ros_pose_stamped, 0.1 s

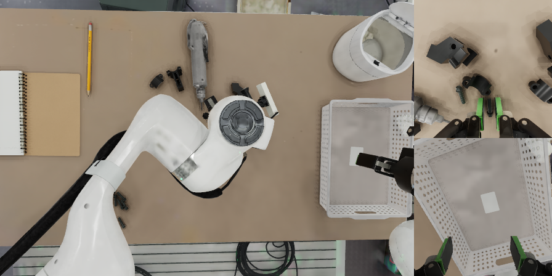R 461 -429 127, 0 0 -100, -30 -95 0, 83. L 559 -81 14, 0 0 -100, -87 -49 0, 15. Camera 557 -4 803, -5 -6 -100, 0 -100 6
right_pose: {position: {x: 0.4615, y: -0.4286, z: 0.1274}, orientation: {x: -0.988, y: 0.153, z: 0.000, w: 0.002}}
right_gripper: {position: 0.0829}
left_pose: {position: {x: 0.5590, y: -0.0811, z: 0.0139}, orientation: {x: 0.864, y: -0.504, z: 0.001, w: 0.000}}
left_gripper: {position: 0.0154}

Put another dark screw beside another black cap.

right_pose: {position: {x: 0.4616, y: -0.4288, z: 0.1272}, orientation: {x: -0.988, y: 0.153, z: 0.000, w: 0.001}}
right_gripper: {position: 0.0832}
left_pose: {position: {x: 0.5596, y: -0.0810, z: 0.0192}, orientation: {x: 0.864, y: -0.504, z: 0.001, w: 0.000}}
